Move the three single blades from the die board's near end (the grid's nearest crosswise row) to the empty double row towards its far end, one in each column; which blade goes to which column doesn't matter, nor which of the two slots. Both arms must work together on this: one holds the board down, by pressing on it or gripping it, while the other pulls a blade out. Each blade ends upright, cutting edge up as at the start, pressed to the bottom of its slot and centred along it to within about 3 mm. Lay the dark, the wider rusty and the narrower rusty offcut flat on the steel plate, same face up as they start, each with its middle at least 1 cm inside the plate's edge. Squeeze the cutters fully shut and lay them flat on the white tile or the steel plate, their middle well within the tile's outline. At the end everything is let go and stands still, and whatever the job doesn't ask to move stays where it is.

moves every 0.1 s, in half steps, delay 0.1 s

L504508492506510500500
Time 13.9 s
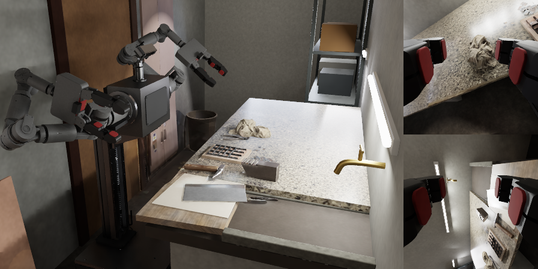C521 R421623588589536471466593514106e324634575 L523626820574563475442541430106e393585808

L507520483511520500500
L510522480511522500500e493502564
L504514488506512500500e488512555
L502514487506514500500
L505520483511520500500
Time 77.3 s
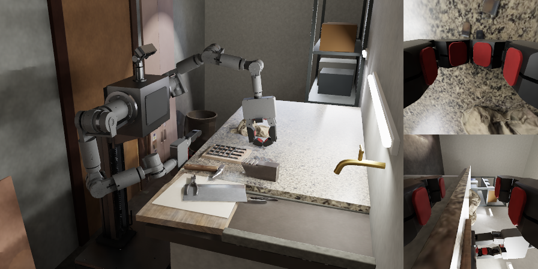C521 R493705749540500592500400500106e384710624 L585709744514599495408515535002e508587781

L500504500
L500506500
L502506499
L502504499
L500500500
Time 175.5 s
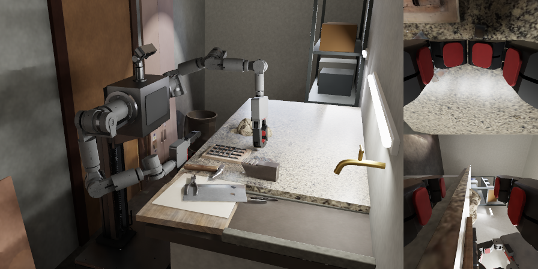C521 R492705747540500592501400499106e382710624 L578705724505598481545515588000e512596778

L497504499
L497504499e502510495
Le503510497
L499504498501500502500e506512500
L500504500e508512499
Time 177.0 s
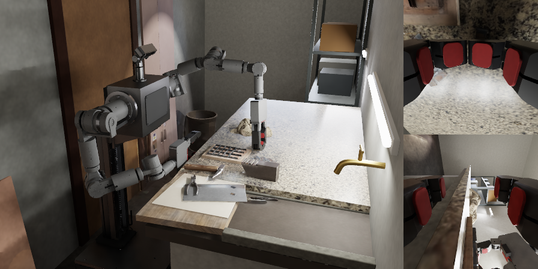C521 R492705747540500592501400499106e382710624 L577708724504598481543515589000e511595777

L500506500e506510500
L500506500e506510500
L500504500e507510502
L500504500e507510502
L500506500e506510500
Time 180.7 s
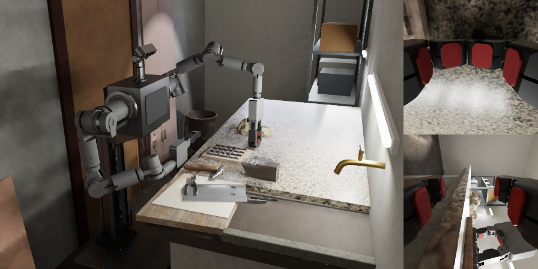C521 R492705747540500592501400499106e382710624 L572711741499599484540515590000e509589782

L474502511501496504500
L474500511
L474502511
L474502511501498502500
L474500511
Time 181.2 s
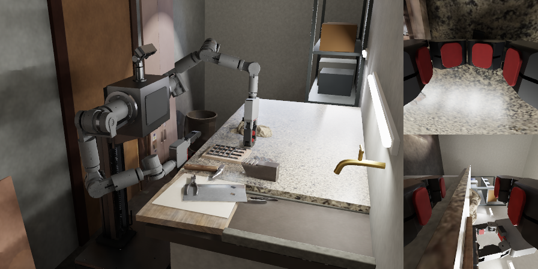C521 R492705747540500592501400499106e382710624 L565711744497599484537516592000e504584781

L472500512501496502500
L472500512
L474500511
L474500511501498502500
L474500511
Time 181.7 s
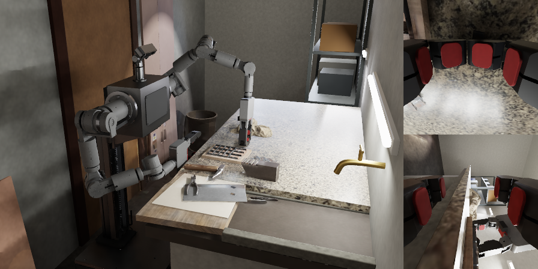C521 R492705747540500592501400499106e382710624 L558712746496599485535516592000e499579782

L472500512500496500500
L475500513
L477500512
L474500511500498500500
L476500511e484480516
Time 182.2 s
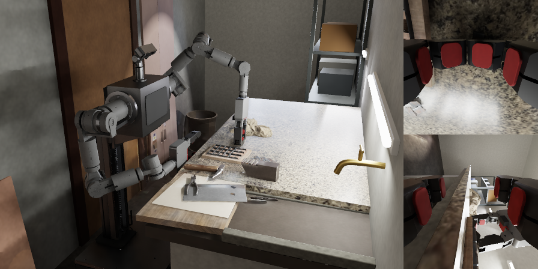C521 R492705747540500592501400499106e382710624 L551712750496599484532516593000e494574783

L474502511502496499500e485480518
L472500512
L473500514
L474500511500498500500
L474500511
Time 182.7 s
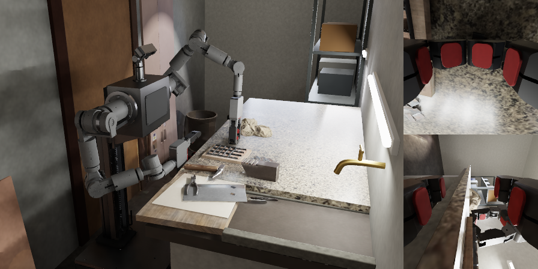C521 R492705747540500592501400499106e382710624 L544712752496599485530515594000e489569785

L474500511500496500500
L472500512
L472500512
L476500511500498500500
L474500511e485486518
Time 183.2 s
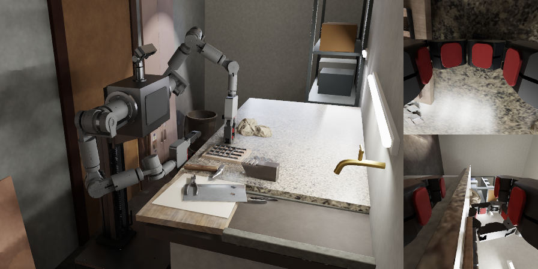C521 R492705747540500592501400499106e382710624 L537712755497599485528515595000e484566787

L474500511500496500500e483486519
L472500512
L474500511
L476502511
L478502510
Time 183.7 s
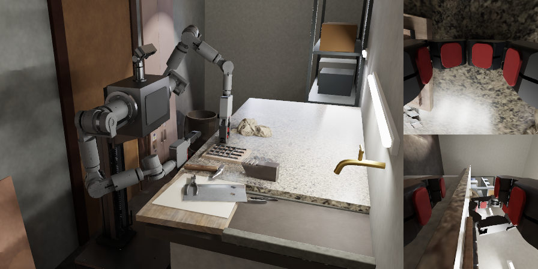C521 R492705747540500592501400499106e382710624 L530712758497599485526515595000e479563790

L479500507500498500500
L481500507
L484500508
L486500507
L487500505500498500500
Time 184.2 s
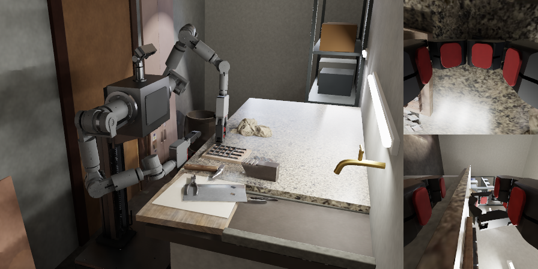C521 R492705747540500592501400499106e382710624 L525712760497599485525515596000e475561791

L489500504
L491500503
L491500503
L491502503e498496513
L492502503e500496513
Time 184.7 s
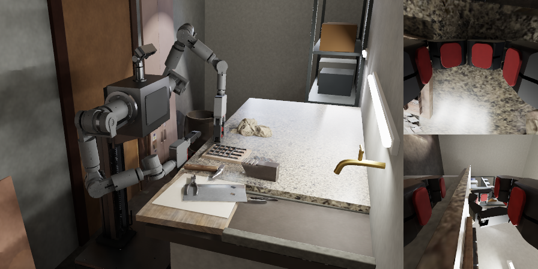C521 R492705747540500592501400499106e382710624 L523712761497599485525515596000e473560792

L493500505
L491500503
L492502503
L494502502
L494500502
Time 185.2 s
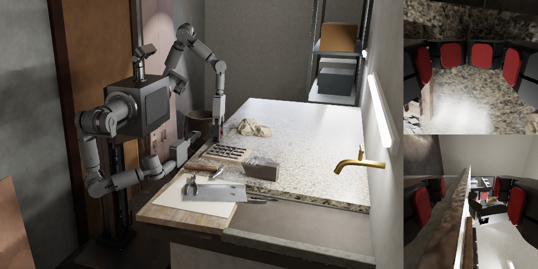C521 R492705747540500592501400499106e382710624 L521712761497599485524516596000e472559794

L494500502
L494500502
L494500502
L492502503
L494502502
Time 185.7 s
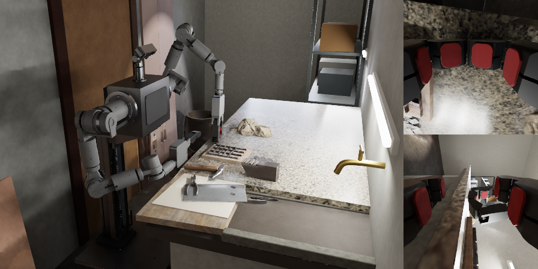C521 R492705747540500592501400499106e382710624 L520712762497599485524516596000e471559794

L494500502
L492500503
L492500503
L497500503
hold
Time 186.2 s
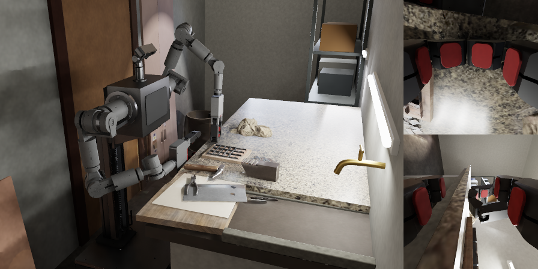C521 R492705747540500592501400499106e382710624 L519712762497599485524516596000e470559795

L498502501
hold
hold
L500500500
hold
L498498501
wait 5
L509492495
L518484490
L512490492
L507498495
hold
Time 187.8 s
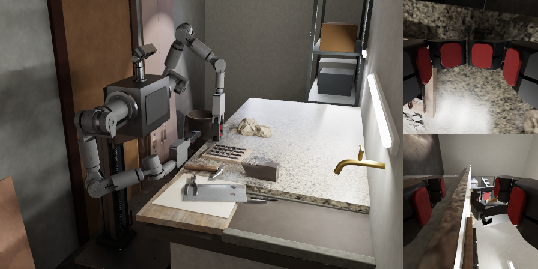C521 R492705747540500592501400499106e382710624 L521710761497599485525516596000e470559794

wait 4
L502502499
L502504499
L500506500
L500504500
L500504500
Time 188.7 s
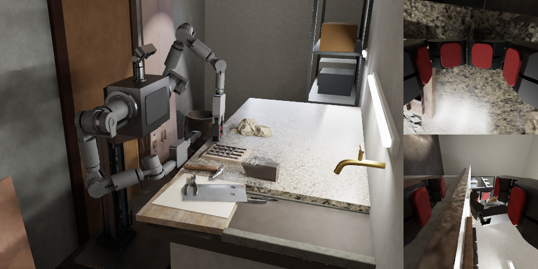C521 R492705747540500592501400499106e382710624 L521711761497599485524515596000e471559794

L500506500
L500506500
L500504500
L500504500
L500506500
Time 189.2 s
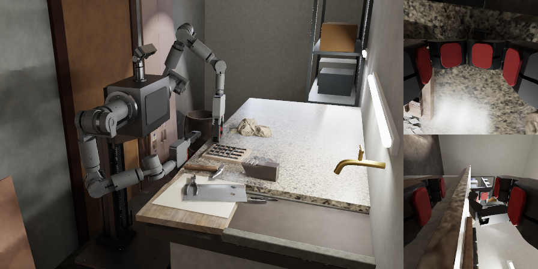C521 R492705747540500592501400499106e382710624 L521712761497599485524515596000e472559793

L500506500
L500500500
L500500500
L500500500
L500498500
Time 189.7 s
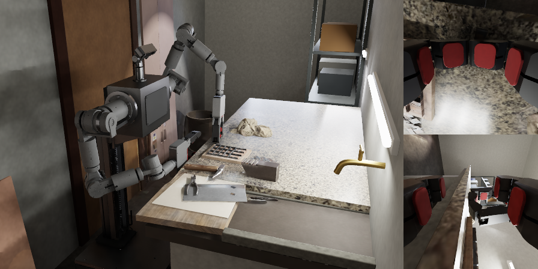C521 R492705747540500592501400499106e382710624 L521712760497599484524516596000e472559794

L500496500
hold
hold
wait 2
L493500505
L487502507
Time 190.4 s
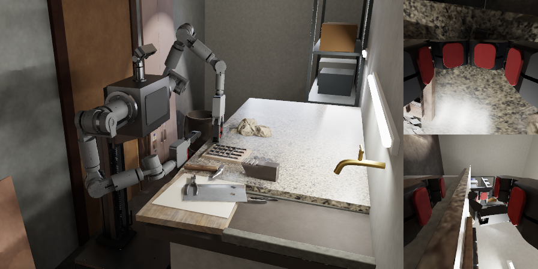C521 R492705747540500592501400499106e382710624 L520712760497599485524516596000e472559794

L491506503
L492504503
L489500506
L487500507
L489500506
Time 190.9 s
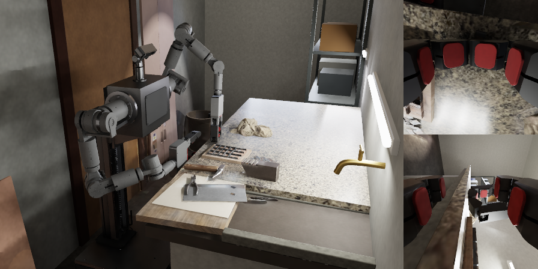C521 R492705747540500592501400499106e382710624 L518712761498599485524516596000e470559794

L491500505
L489500504
L491500503
L495500504
L495500504e502496512
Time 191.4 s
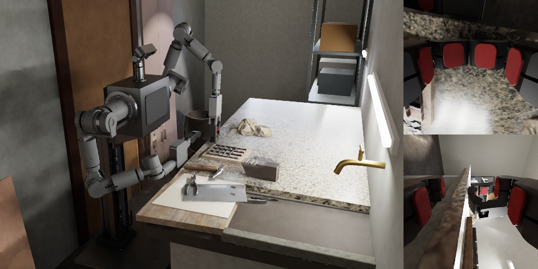C521 R492705747540500592501400499106e382710624 L516712762497599485524515596000e468558795

L492500503e501496515
L494500502
L494500502
L494500502
L495500504
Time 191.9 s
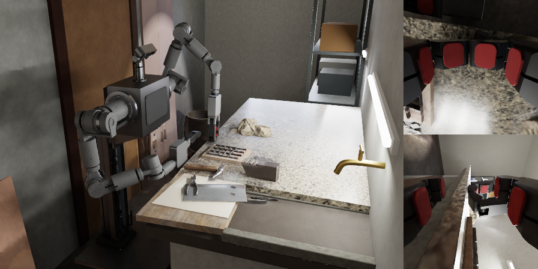C521 R492705747540500592501400499106e382710624 L515712763497599485525515596000e468557797

L495502504
L494502502
L494500502
L494500502
L494500502
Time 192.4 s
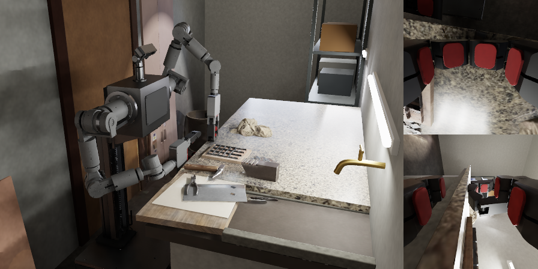C521 R492705747540500592501400499106e382710624 L514712764498599485524515596000e467557798

L495500504
L495500504e503498514
Le504498511
hold
hold
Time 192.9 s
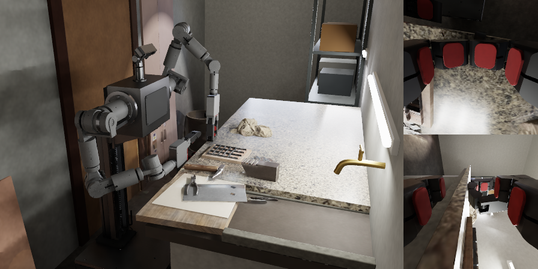C521 R492705747540500592501400499106e382710624 L513712765497599485525515596000e467557799

L499502498
L500500500
L500500500
L500500500
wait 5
L496500501
L494500502
L494500502
L496500501
hold
hold
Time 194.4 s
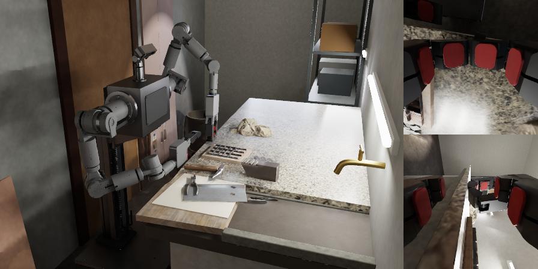C521 R492705747540500592501400499106e382710624 L512712765497599485525515596000e466557800

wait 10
R504502511
R508504523
R512502528
R511502526
R511502526
R511502526e522500501
